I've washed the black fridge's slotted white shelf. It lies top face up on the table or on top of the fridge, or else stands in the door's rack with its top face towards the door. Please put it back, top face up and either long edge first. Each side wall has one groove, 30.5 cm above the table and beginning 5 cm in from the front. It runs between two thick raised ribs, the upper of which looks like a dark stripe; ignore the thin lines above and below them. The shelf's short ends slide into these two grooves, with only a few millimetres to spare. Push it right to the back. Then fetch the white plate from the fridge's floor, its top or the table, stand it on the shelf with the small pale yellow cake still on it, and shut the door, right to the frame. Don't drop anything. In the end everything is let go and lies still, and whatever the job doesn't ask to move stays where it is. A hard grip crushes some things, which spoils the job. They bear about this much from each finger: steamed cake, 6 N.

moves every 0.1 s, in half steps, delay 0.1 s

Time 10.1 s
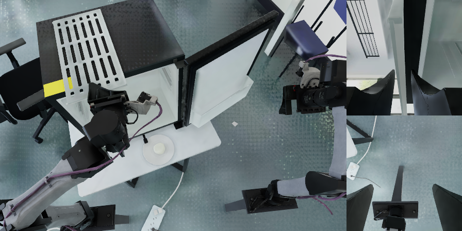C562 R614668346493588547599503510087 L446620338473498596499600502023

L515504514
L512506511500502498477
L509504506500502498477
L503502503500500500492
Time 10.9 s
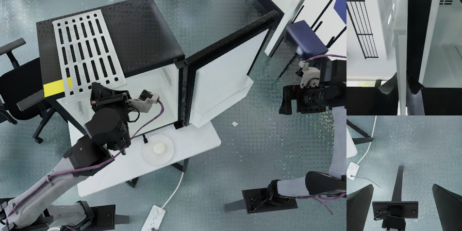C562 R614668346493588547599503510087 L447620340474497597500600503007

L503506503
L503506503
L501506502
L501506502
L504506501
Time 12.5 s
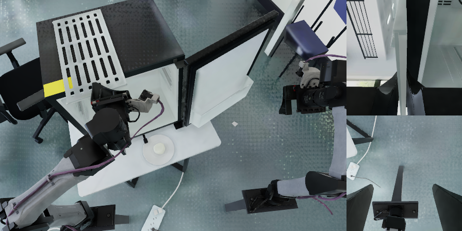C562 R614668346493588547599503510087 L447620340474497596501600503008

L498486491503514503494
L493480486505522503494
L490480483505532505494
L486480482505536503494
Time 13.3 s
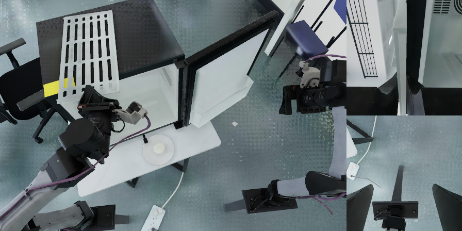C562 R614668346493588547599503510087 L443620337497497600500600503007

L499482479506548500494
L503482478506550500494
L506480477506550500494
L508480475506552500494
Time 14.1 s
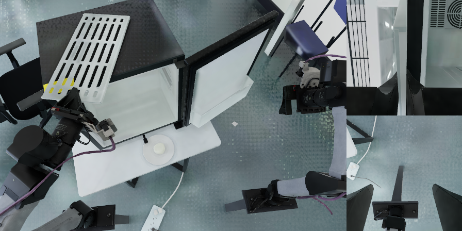C562 R614668346493588547599503510087 L435620334529497596502600502008

L524486469504558499494
L527482466504556499494
L530482464506554500494
L526482463506552500494
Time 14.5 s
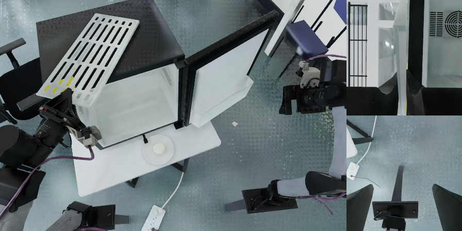C562 R614668346493588547599503510087 L432619333548496588504600502007

L522484462506550500494
L521484464506550500494
L521484464506550501494
L523486465506550501494
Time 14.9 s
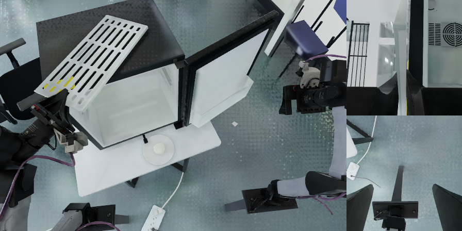C562 R614668346493588547599503510087 L430619331561495579506600502007

L526486463506550501494
L524486461506550501494
L526488463505540503494
L529490466503530503494
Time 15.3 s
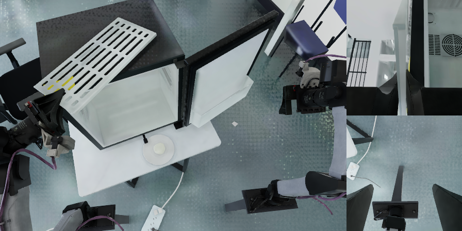C562 R614668346493588547599503510087 L429618331572494569507600501007

L529486466505522503494
L524484471505516503494
L518484476505512503494
L516484477505510503494
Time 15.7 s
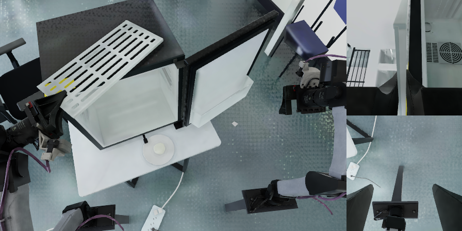C562 R614668346493588547599503510087 L430619329577495564507600500007

L514484479507508504494
L511484482507506504494
L507486487506502501494
L502488492
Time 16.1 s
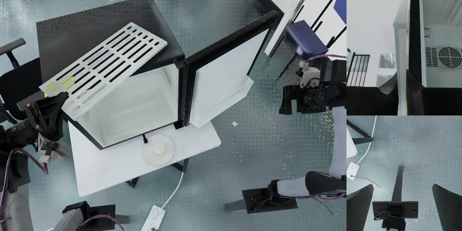C562 R614668346493588547599503510087 L432619328580495560506600500007

L499490496
L498492500
L498492500
L498494500
L498494500
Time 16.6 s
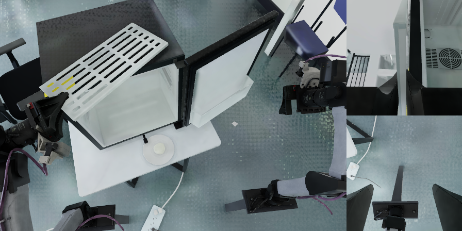C562 R614668346493588547599503510087 L432618327580495560506600500007

L498494500
L498496500
L498496500
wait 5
L500498500503500503494
L502498500503502503494
L505498497505506503494
L505500495507508504494
L507504496507510506494
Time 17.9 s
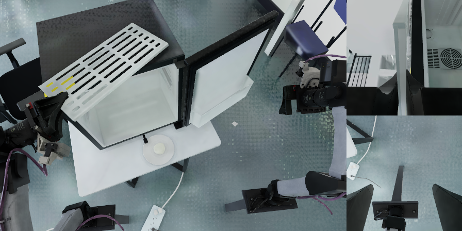C562 R614668346493588547599503510087 L433617327581494559505600503007

L507514498503512505494
L504520501503510505495
L499526504503506503495
L496526509
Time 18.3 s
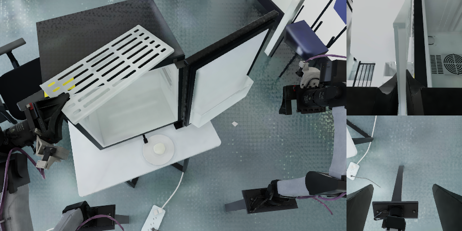C562 R614668346493588547599503510087 L434617325584494554504600505007

L494520507
L495518505498500501540
L495518505498500501540
L495518505498500501540
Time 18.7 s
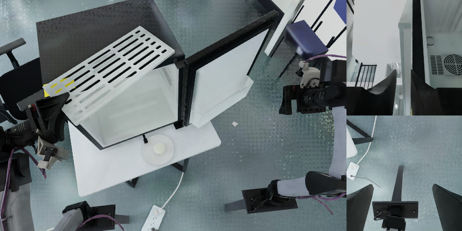C562 R614668346493588547599503510087 L434617325584493553504600507045

L494518507496500501526
L496518509496500499519
L496516507496500499507
L499510506
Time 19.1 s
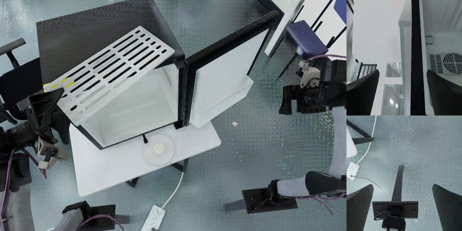C562 R614668346493588547599503510087 L434619326584494554503600506070

L500504502
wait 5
L503502495498496500500
L507502487498490500500
L515496473500480500500
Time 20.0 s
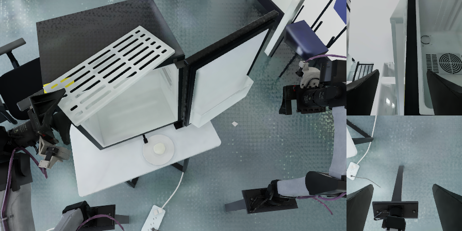C562 R614668346493588547599503510087 L434621326584495555505600501070

L519488464502470500500
L516482469506464501500
L507480481508460502500
L498478493508460502500
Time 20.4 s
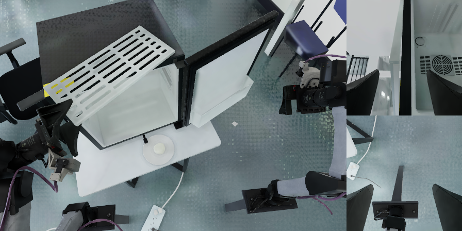C562 R614668346493588547599503510087 L440622318580497560504600499070

L493480504506458500500
L490474506508460500500
L489472503510460500500
L486472505508460500500
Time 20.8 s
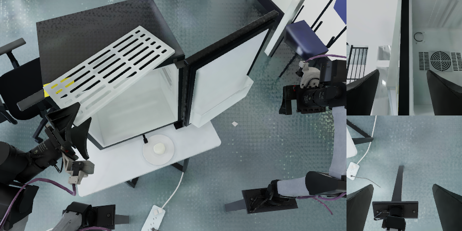C562 R614668346493588547599503510087 L445623317572498570503600499070

L485472502508460500500
L483470502509460498500
L481468503509460498500
L483468504509458498500
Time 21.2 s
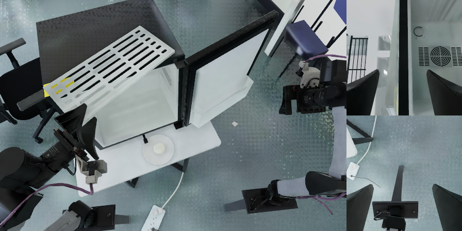C562 R614668346493588547599503510087 L448623316564499577501600500070

L486468507507458496500
L487470509507456496500
L487470509505454495500
L495470513505450495500
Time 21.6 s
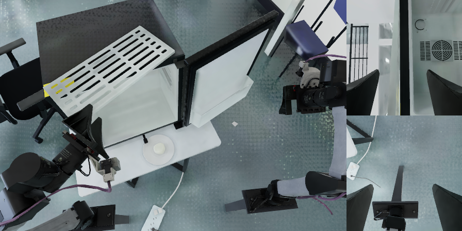C562 R614668346493588547599503510087 L453623317554499584499600501070

L500468518505446495500
L504472526503442497500
L505476528501440496500
L506472526501440494495
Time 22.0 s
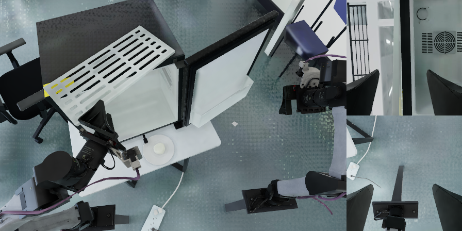C562 R614668346493588547599503510087 L460623322534500594497600501070

L511474523501442494495
L508468525504444491493
L512468528507446489500
L515474532508450492492
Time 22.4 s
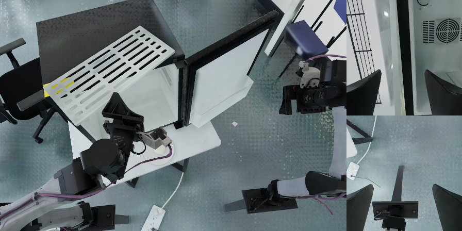C562 R614668346493588547599503510087 L467622329509500600495600500062

L513478532507456496494
L507478529505462497500
L492476515505472497500
L489476512505476495494
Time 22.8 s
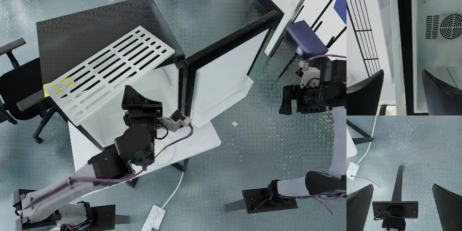C562 R614668346493588547599503510087 L473622335492498600494600502057

L489474510505478495494
L495478513505478495500
L499484514503480497500
L497486512502482499500
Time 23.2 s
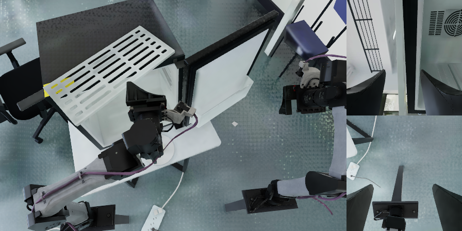C562 R614668346493588547599503510087 L474621338484496599494600503051

L498484510503484497500
L496482507503484497500
L496482507503486495500
L493484504503488495500
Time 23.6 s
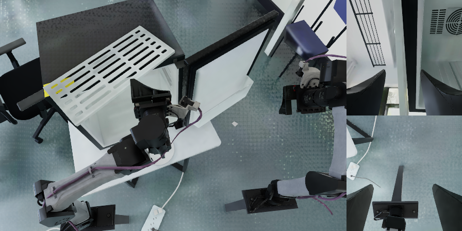C562 R614668346493588547599503510087 L475621340479495598493600504051

L491486502503492495500
L490486498501494494500
L490486498501494494500
L490486498502494492500
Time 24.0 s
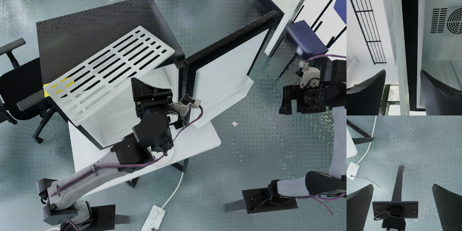C562 R614668346493588547599503510087 L475620340478495597492600503051

L492488498504494493500
L494492499503496495500
L496496499
hold
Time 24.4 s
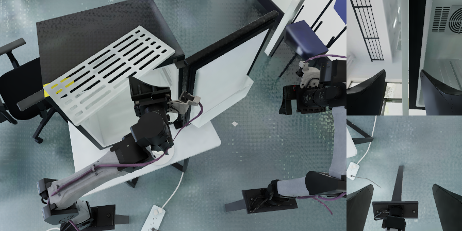C562 R614668346493588547599503510087 L474619340476494597495600505051

hold
hold
hold
hold
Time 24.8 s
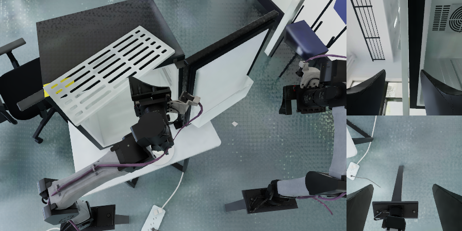C562 R614668346493588547599503510087 L474619340475494597494600505051

L494500507
L486500513
L479500519500500498488
L478500521500502498488
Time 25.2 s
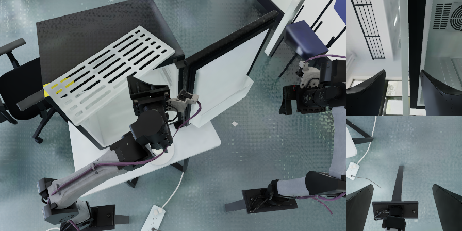C562 R614668346493588547599503510087 L472619342473494596493600504046

L481498520501506496493
L488496514501508494500
L489492510504508493491
L488490507504508491492
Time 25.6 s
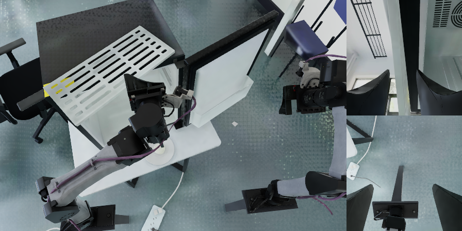C562 R614668346493588547599503510087 L469620345472495596491600503037

L484488506504508493495
L484490506504508493500
L482488506504508493500
L483488504503508495500
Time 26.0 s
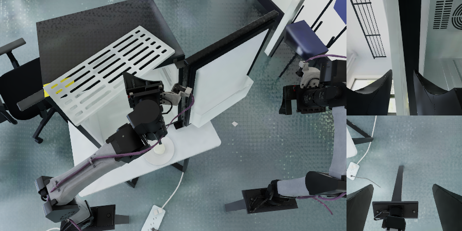C562 R614668346493588547599503510087 L468620347472495596492600503031

L486488499503506495492
L489488493501506494492
L492490492501506494500
L490486491504506493500
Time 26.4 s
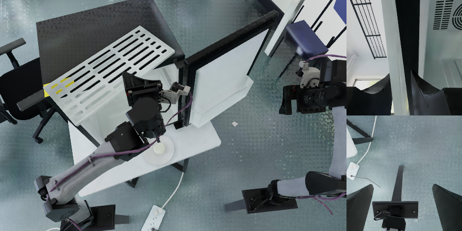C562 R614668346493588547599503510087 L467621349472496596491600502023

L490484491504506491500
L490486491504506493500
L493492494503504495478
L500502498500502500478
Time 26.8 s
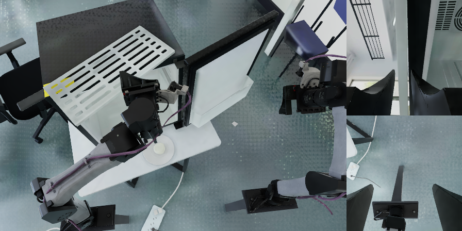C562 R614668346493588547599503510087 L466618347474494596495600505016

L505510503500502502492
L505506503499502504495
L504502501499500504495
L502500500499500504495
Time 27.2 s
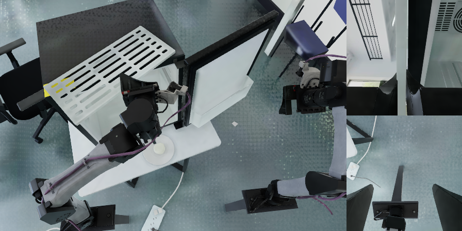C562 R614668346493588547599503510087 L466619347474494597497600505006

hold
hold
hold
hold
hold
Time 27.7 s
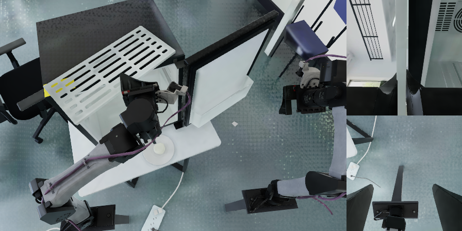C562 R614668346493588547599503510087 L466619347475494597496600505006

hold
hold
L500490498
L501480496
L500454484500504500495
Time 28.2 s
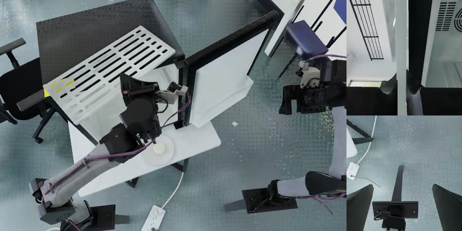C562 R614668346493588547599503510087 L466618347475495597495600504006

L500434473500508498495
L498444448504514493495
L504462427505524489495
L502478418504526491495
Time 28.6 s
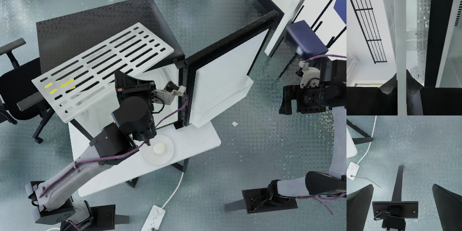C562 R614668346493588547599503510087 L466612341480495598491600503006

L487478410505526489495
L481478409503526488495
L484482414502526490495
L486488414502526490495
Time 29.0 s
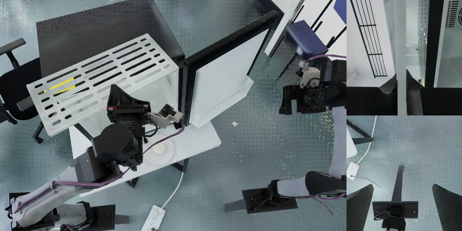C562 R614668346493588547599503510087 L465610329494495600493600505006

L490494415502526492495
L491494419500522494495
L489508421500520494495
L484524422500518494495
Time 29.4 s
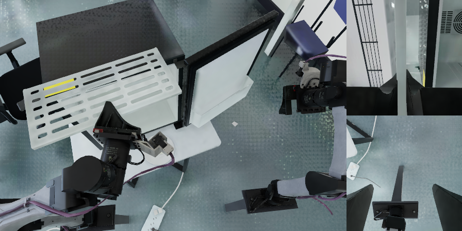C562 R614668346493588547599503510087 L465609315511494599495600507006

L485524445499510496495
L485538469
L489558485
L499580489
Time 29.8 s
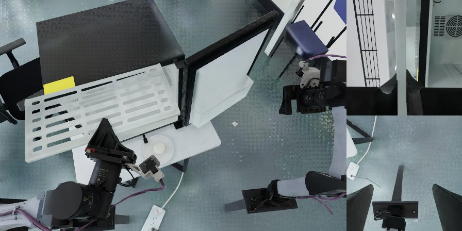C562 R614668346493588547599503510087 L462616306518493598498600507006

L502584492498500500495
L501572494
L502570492499504496495
L504572493500504494495
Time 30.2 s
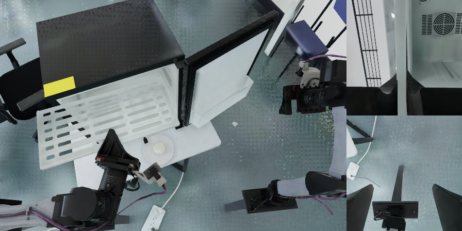C562 R614668346493588547599503510087 L463630306518494598496600507006

L508572492499506496495
L521574491499508498495
L530574489499510496495
L534572488500510494495
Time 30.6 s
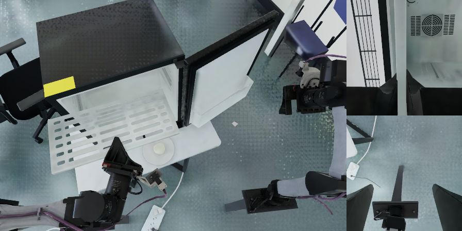C562 R614668346493588547599503510087 L464643305519494598496600507006

L541572485500512494495
L547572485499512498495
L555576485498514500495
L557578487498514500495
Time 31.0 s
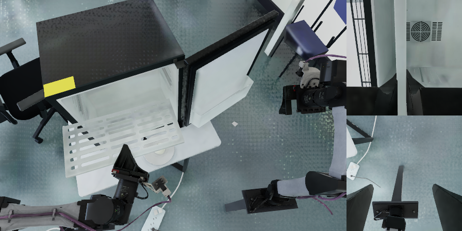C562 R614668346493588547599503510087 L469655304523494597497600507006

L554572491499512498495
L548564491499510496495
L541550492499510496495
L530532505499506498495
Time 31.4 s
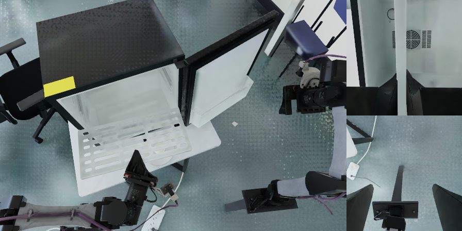C562 R614668346493588547599503510087 L475666303527493596497600508006

L523518516
L519510521498502493495
L515510524498498493495
L516506520498498491495
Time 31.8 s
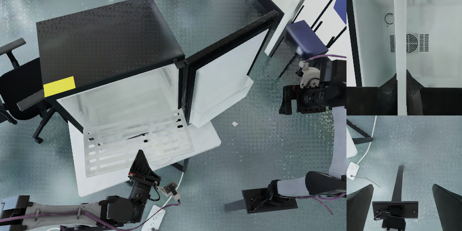C562 R614668346493588547599503510087 L477668305527494596495600508006

L516502518498500491495
L514498520497500489495
L514496520497500487495
L515494516497500487495
